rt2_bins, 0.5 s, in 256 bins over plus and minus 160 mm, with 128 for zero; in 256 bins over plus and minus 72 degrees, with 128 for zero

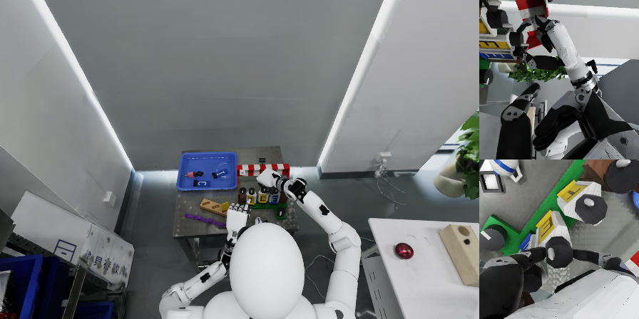R 542 -66 142, 9 9 -99, 76 64 12, 28, tips -5 111 212, -5 156 204, -15 117 145, -33 120 143, -51 125 142. L 423 4 226, 60 -80 2, 2 5 100, 49, tips 86 91 178, 89 168 183, 74 120 126, 90 121 117, 107 125 111. Camera -59 52 1117, 62 -1 -78, -1 -100 0

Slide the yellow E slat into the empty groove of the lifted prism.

0 129 129 122 128 128 111 255 128 128 128 128 128 128 128 128 128 128 128 128 128 128 128 128 128 128 128 128 128 119 128 128 128 128 128 128 128 128 128 128 128 128 128 128 128
